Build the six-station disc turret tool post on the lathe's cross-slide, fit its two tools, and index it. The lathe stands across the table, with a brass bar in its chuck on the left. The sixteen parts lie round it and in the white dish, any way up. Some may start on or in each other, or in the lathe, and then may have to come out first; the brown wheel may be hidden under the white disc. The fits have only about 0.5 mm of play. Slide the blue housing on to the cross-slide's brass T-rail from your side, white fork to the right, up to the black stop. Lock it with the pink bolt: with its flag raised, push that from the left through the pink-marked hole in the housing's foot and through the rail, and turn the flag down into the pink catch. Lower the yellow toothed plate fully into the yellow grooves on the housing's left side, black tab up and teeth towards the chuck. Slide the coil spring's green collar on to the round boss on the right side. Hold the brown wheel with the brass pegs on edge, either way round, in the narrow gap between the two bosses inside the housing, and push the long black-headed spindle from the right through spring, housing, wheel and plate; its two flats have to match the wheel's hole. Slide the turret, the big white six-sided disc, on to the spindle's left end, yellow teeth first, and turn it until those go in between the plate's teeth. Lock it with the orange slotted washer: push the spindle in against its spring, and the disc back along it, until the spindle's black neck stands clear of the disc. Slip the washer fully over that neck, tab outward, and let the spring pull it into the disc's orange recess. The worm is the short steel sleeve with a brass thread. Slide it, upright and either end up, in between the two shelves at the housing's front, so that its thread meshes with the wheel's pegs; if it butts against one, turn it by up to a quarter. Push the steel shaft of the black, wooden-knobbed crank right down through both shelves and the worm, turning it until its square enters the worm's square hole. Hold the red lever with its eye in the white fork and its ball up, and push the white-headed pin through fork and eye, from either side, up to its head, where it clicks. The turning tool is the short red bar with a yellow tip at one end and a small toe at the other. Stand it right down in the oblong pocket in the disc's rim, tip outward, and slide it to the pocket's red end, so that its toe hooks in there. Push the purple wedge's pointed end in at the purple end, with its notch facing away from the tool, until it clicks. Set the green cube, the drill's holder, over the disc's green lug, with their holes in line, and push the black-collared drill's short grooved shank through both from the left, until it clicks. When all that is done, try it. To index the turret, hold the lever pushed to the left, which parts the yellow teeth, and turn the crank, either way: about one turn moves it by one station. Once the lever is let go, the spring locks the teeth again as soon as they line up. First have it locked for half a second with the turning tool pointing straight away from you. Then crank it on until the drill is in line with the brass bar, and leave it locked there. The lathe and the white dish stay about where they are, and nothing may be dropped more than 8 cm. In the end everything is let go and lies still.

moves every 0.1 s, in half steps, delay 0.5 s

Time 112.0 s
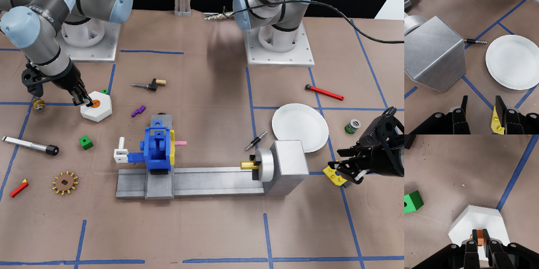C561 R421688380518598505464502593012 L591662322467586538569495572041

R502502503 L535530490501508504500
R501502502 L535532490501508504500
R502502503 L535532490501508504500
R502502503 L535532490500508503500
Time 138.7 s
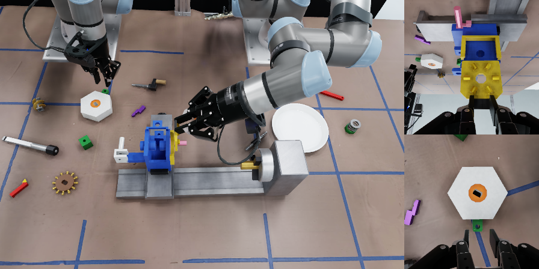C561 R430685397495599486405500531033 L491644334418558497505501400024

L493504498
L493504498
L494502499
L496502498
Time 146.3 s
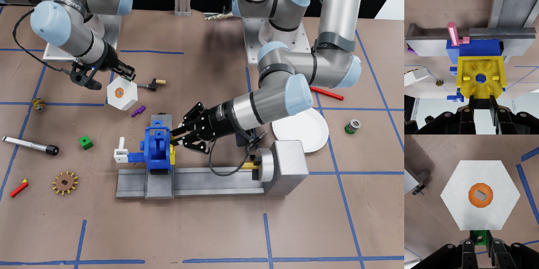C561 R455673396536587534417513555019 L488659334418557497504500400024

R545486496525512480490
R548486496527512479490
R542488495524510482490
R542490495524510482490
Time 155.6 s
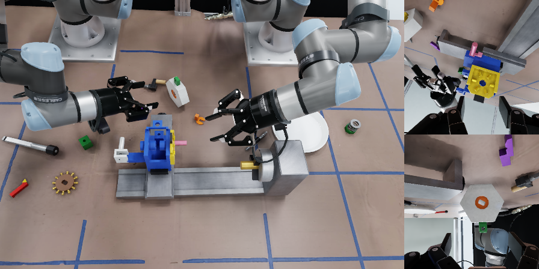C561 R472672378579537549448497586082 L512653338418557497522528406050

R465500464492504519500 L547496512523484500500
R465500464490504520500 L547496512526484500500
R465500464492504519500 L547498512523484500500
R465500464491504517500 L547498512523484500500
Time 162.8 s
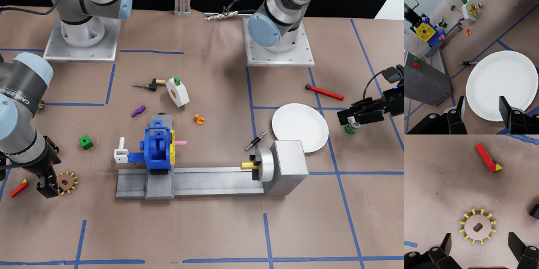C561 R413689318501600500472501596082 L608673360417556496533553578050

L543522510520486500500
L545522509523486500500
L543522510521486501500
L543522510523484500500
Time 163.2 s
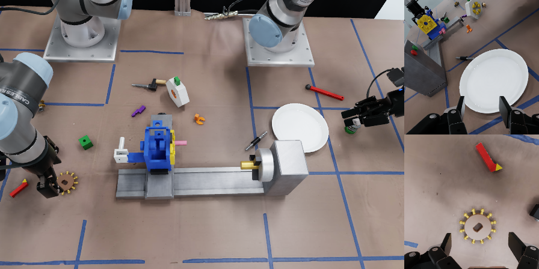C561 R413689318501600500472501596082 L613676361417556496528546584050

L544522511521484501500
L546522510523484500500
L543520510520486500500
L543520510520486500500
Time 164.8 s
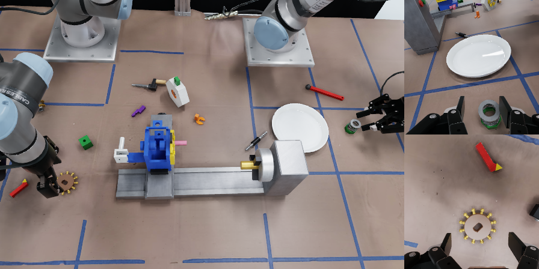C561 R413689318501600500472501596082 L632686366417556496506516599050

L518508504508494501500
L518508504508494501500
L515508503507496500500
L515506503507496500500
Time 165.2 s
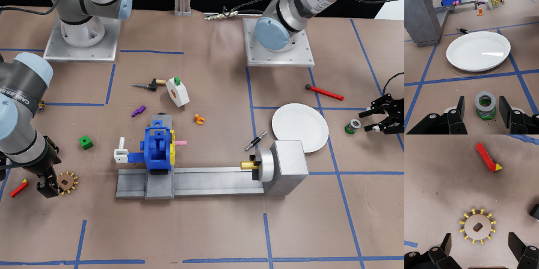C561 R413689318501600500472501596082 L635687366418557496502510599050

L514506505507496500500
L512504503506496501500
L512504503
L511504501504498499500
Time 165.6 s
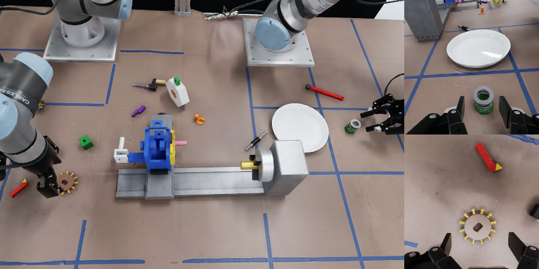C561 R413689318501600500472501596082 L637688367418556496500507600050

L510504503
L510504503504498499500
L510504503
L510504503504496499500
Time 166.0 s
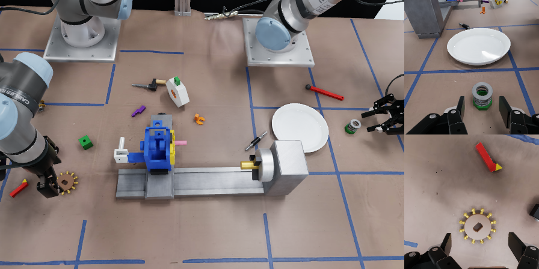C561 R413689318501600500472501596082 L638689367418556496498504600050

L510504503
L510504503
L510504503504498499500
L510504503
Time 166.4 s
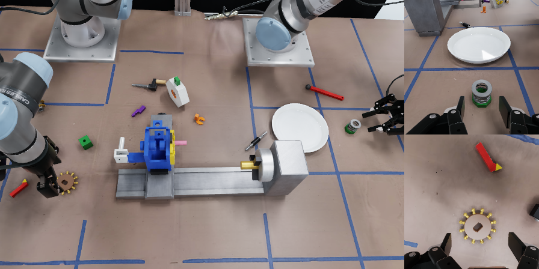C561 R413689318501600500472501596082 L639690367418557496497503600050

L510502503506498501500
L508502501
L506500501
L506500501
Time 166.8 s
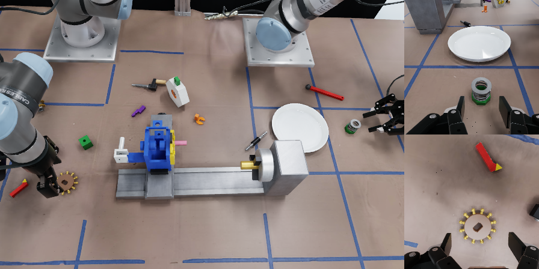C561 R413689318501600500472501596082 L640690368418557496496502600050

hold
hold
hold
hold
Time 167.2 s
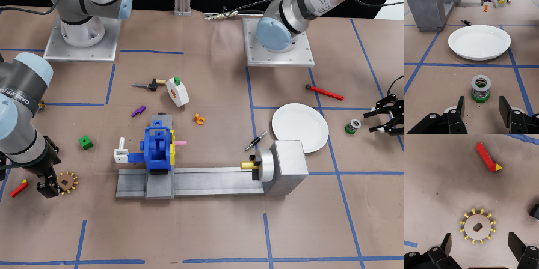C561 R413689318501600500472501596082 L641690368418557496495500600050

hold
hold
hold
R500510500 L490506500
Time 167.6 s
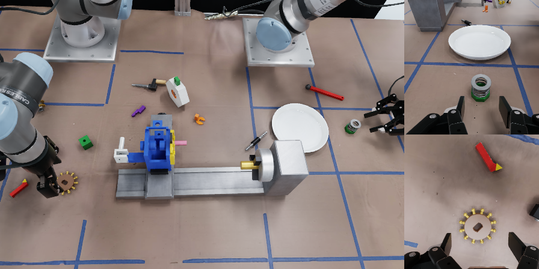C561 R413689318501600500472501596082 L641690368418556496495499600050

R500518500 L482512499
R501526502 L476516498
R501532502 L472518499
R501532502 L472516496
R501526502 L476514498
R501524502 L478512497
R501524502 L480510497
R501522502 L480510497
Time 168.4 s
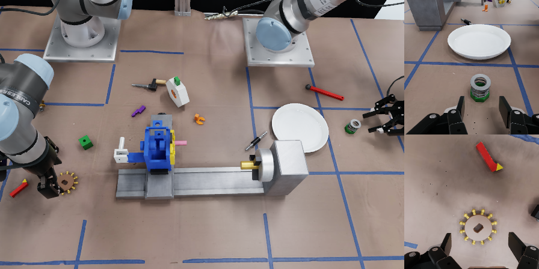C561 R413691318501600499472501596082 L640692368418557496495499600050

R501522502 L483508498
R501520502 L483508498
R501520502 L483508498
R501518502 L486506498
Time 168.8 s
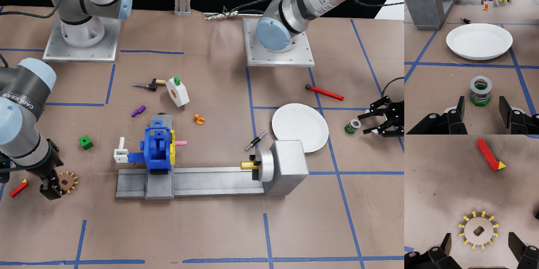C561 R413694318501600499472501596082 L637694368418556497495499600050

R501516502 L486506498
R501516502 L488506497
R500514500 L489504499
R498514501 L489504499
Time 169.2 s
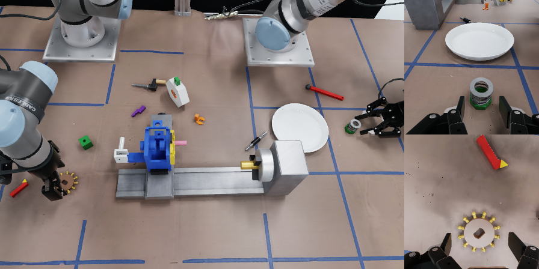C561 R413696318501600499472501596082 L635695368418556497495499600050

R498512501 L490504497
R500512503 L490504497
R500510503 L492502499
R500510503 L492502499
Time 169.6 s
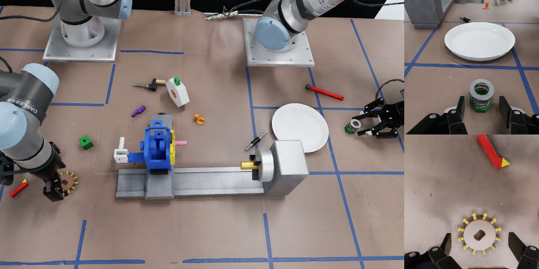C561 R413697318501600499472501596082 L634696368418556496495499600050

R500510500 L492502499
R500510500 L492502499
R500510500 L492502499
R500508500 L492502499
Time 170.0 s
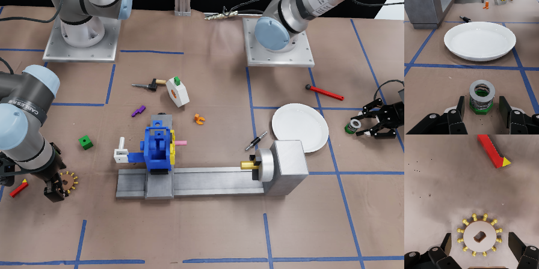C561 R413699318501600499472501596082 L633697368418556496495499600050

R500508500 L490502497
R498508501 L492502496
R498508501501500502460 L493502498497502500460
R500506503501500502460 L496500498497502500460
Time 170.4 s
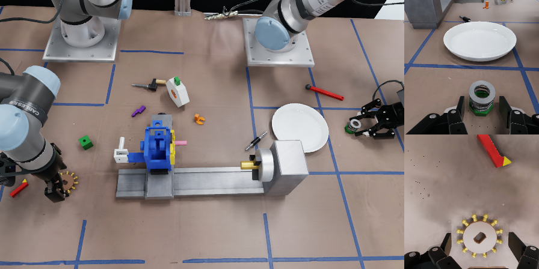C561 R413699318501600499472501596082 L632697368418556497495499600050

R500504503501500502460 L496500498497500500460
hold
R501502502500500500460 L496500498500500500463
R501502502500500500460 L497500500500500500466
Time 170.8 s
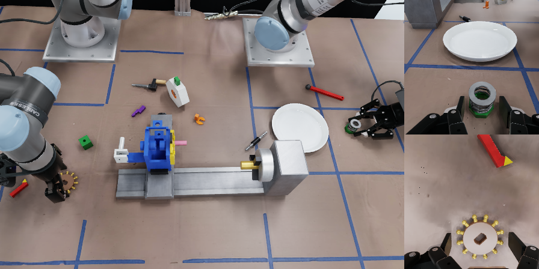C561 R413700318501600499472501596082 L631698368418556497495499600050

R500502500500500500460 L499500498500500500466
R500502500502500499460 L499500498500500500466
hold
hold
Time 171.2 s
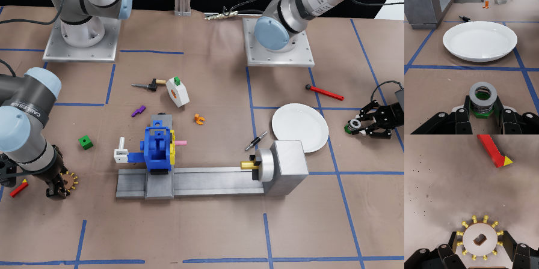C561 R413700318500600500472500596068 L631698368418556496495500600035

hold
hold
hold
hold
hold
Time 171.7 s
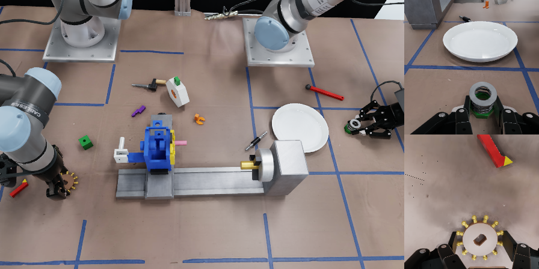C561 R413700318500600500472500596068 L631698367418556496495500600035

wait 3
R501494502 L498488501
R501484502 L497476500
R501474502 L496464501
R500466500 L494456499
R499458498 L494452499
R498466497 L496460498
R499466498498502494490 L488466497
R496466498498502491490 L478470494
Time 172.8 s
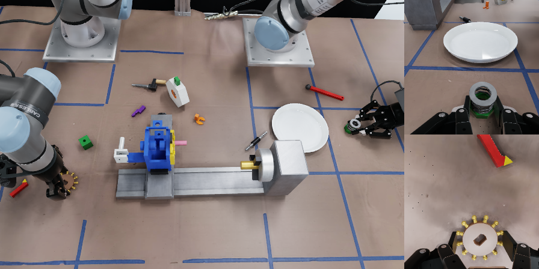C561 R413700319500600501472499596068 L631696367417556496495500600034

R496464498499502488490 L471474492500502497490
R496460501500502487490 L464474492
R496460501501502484490 L460474490
R496462501500502487490 L464476492
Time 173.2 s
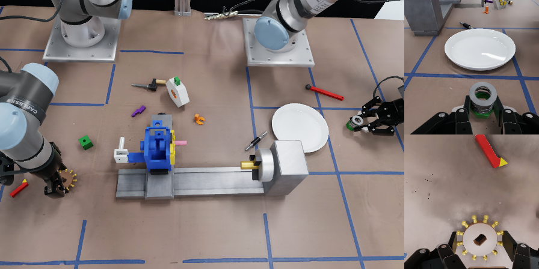C561 R413696319501600501472499596068 L630691367417556496495500600034

R496464501501502484490 L461478492
R494466499501504482490 L458480492502500499490
R493466500501504479490 L455482491
R493466500501504479490 L454482490
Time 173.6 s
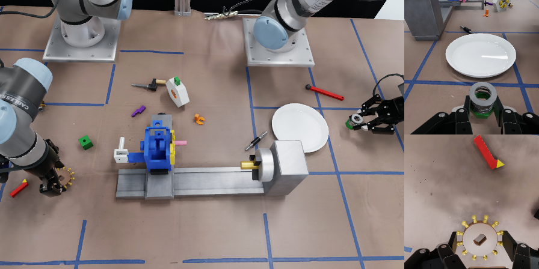C561 R413692319505600501473501596068 L627688366418557497496500600034

R492464503500504477490 L454484490500502497490
R494466502501504479490 L457484490
R492466503501504479490 L457484490
R494466502500504477490 L457484490500502497490
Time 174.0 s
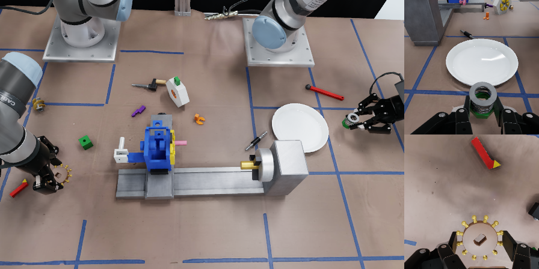C561 R412689319512599502474502597068 L622686365418557497496499600034

R492466503502504476490 L455484491
R491466502502504476490 L455484491503500498490
R491466502502504476490 L454484490
R493466500501502479490 L457484490
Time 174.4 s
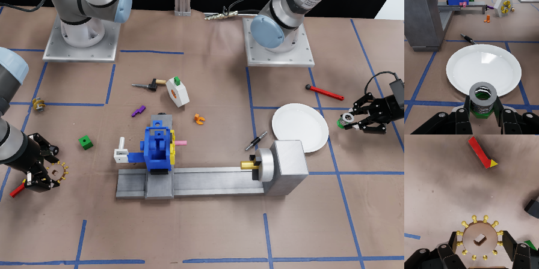C561 R411686320521598502476503597068 L616684364419558498497499600034

R494466502500502477490 L457484490
R494466502500502477490 L457484490500502497490
R492466503500504477490 L455484491
R492466503502504476490 L454482490
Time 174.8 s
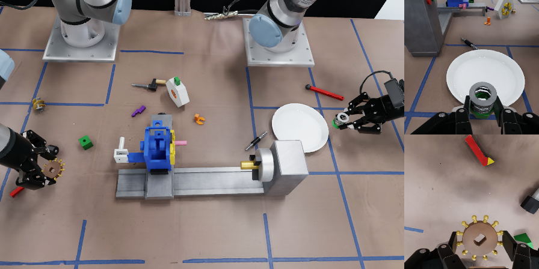C561 R411682321531595503478504597068 L611682363419559498497498600034

R491466502502504476490 L454482490
R491466502501504479490 L457484490
R491466502501504479490 L457484490500500497490
R491466502501504479490 L455484491
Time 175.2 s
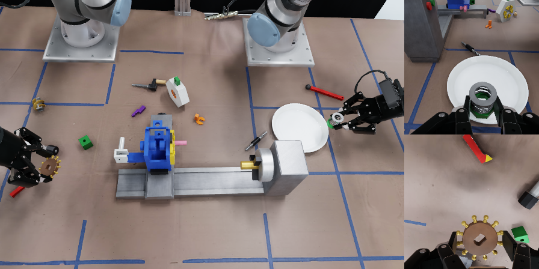C561 R410679321540592503479505598068 L606680362419559499497498600034

R492466503500504477490 L455484491
R492466503502504476490 L455484491500502497490
R492466503502504476490 L454484490
R492466503500504477490 L457484490
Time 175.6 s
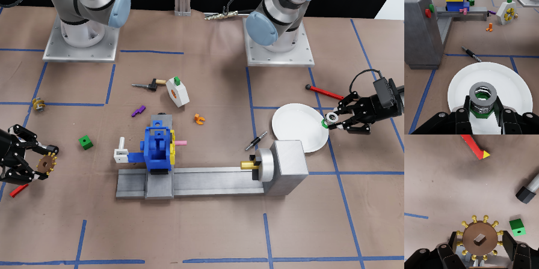C561 R409676322548587504481506598068 L601678360420560499498498600034

R491468502500504477490 L457484490502500499490
R491468502500504477490 L455484491
R491468502502504476490 L455484491503500498490
R492468503502504476490 L454484490
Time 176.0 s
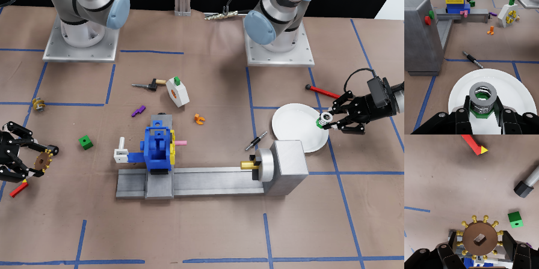C561 R408672323556582504483507598068 L596676359421561500498498600034

R492468503502504476490 L454484490
R492470503501504479490 L457484490
R491470502501504479490 L455484491500502497490
R491470502503504478490 L455484491
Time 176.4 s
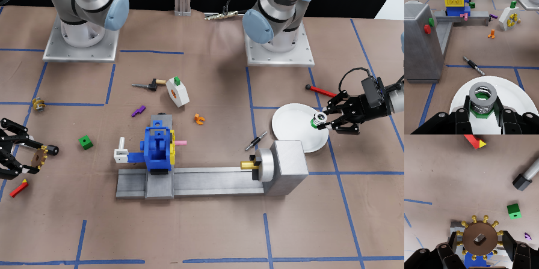C561 R408669323564577503486508599068 L590675358421561500498497600034

R491470502503504478490 L455484491
R491468502502504476490 L455482491
R492468503502504476490 L454482490
R492470503501504479490 L457484490500500497490
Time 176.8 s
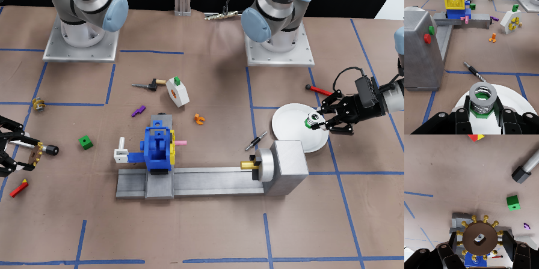C561 R407665324571570503488508599068 L585673357421562501498496600034

R494476502501502484490 L457484490
R494484499501502489490 L455484491
R496490498500500493490 L455484491500502497490
R496494498 L455484491
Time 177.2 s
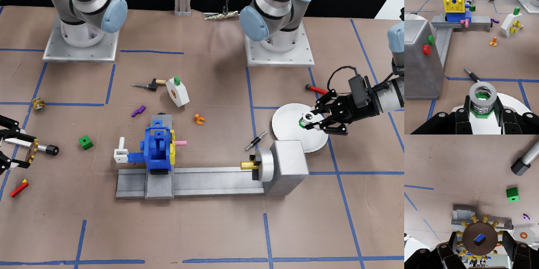C561 R406662324578563503490508599068 L580671356422562502499496600034

R498496497 L454484490
R499496498 L457484490
L457484490502500499490
L455484491
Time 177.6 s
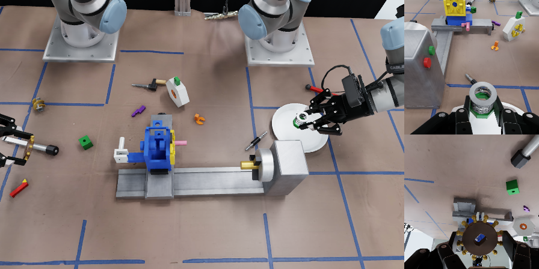C561 R406659325582558503491507599068 L575669354422563502499496600034

L455484491502500496490
L455484491
L454484490
L455484491
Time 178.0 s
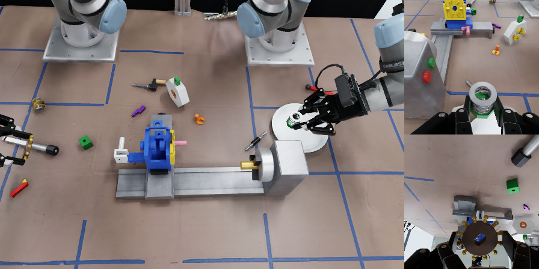C561 R405659324582557503491508599068 L569667353423564503500496600034

L455484491
L455484491500502497490
L455484491
L455482491
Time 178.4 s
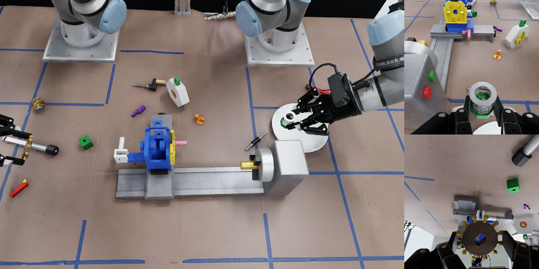C561 R405659324582557503491508599068 L564665352424565503500495600034

L456482489499502496490
L459482489
L457482490
L457482490499500496490
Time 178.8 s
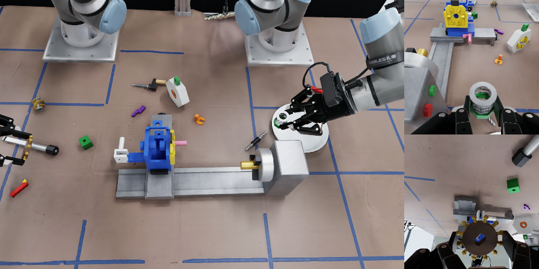C561 R405659324582557503491508599068 L559664351424565504500494600034

L457482490499500496490
L457482490500500493490
L454482490500500493490
L457482490500500493490
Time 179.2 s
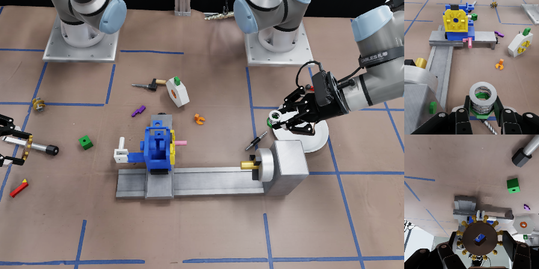C561 R405659324582557503491508599068 L553662350425566504501494600034

L457482490498500494490
L458482492498500494490
L458482492498500494490
L457482490498500494490
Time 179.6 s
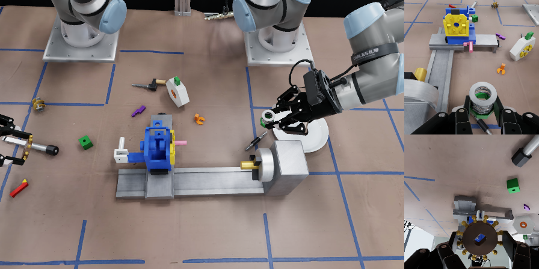C561 R405659324582557503491508599068 L548660349427568504500494600034

L455482491498500491490
L457482490498500491490
L458482492498500491490
L458482492498498491490
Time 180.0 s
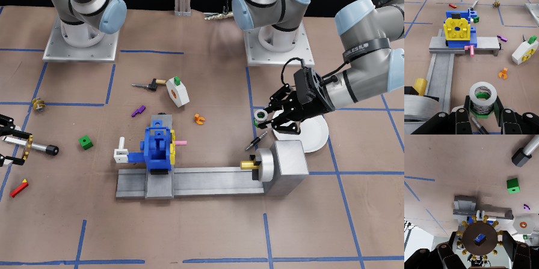C561 R405659324582557503491508599068 L543658348428570504500495600034

L458482492498498491490
L455482491498498491490
L455482491497500490490
L458482492495500491490
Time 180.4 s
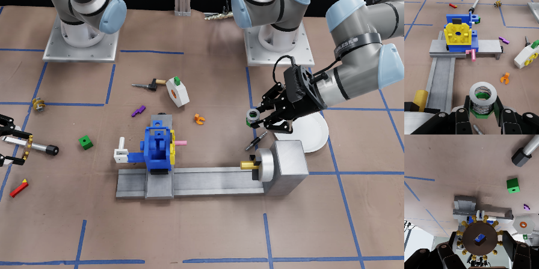C561 R405659324582557503491508599068 L538656347430572504500495600034

L458482492495500491490
L458482492495500491490
L457482493497498490490
L457482493497498490490
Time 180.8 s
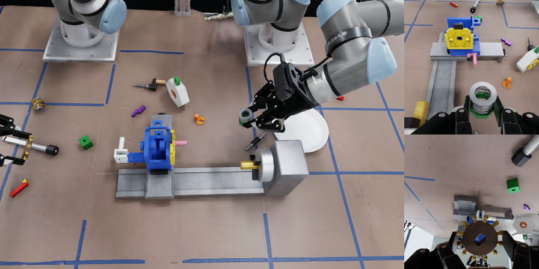C561 R405659324582557503491508599068 L532654346433574503499495600034

L455480491496498488490
L458482492497498490490
L458482492496500488490
L458482492496500488490
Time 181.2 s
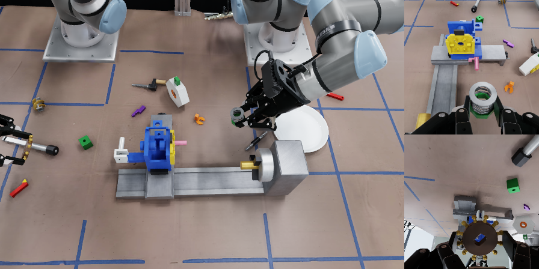C561 R405659324582557503491508599068 L527653345436577502499497600034

L457482493496500488490
L457482493496498488490
L457482493496498488490
L460484493497498490490
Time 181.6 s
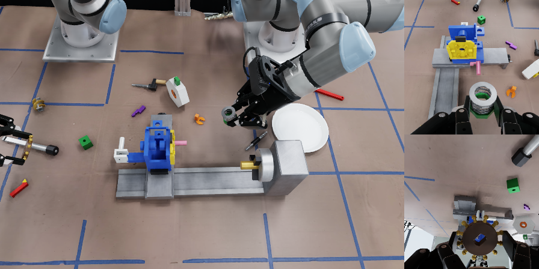C561 R405659324582557503491508599068 L522651344439580500498498600034

L458484492497498490490
L458484492496498488490
L458484492497498487490
L455482491497498487490
